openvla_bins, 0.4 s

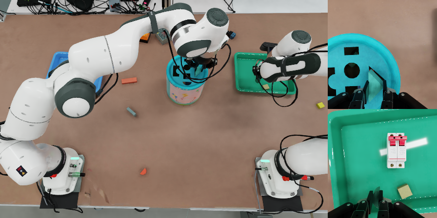R 516 -175 1060, 4 26 97, 98 16 -8, 15. L 165 -190 924, 2 24 97, 99 10 -5, 27. Camera 1024, -2 -36 -93

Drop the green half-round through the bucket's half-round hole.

128 128 128 128 128 128 1 128 125 129 127 123 119 0
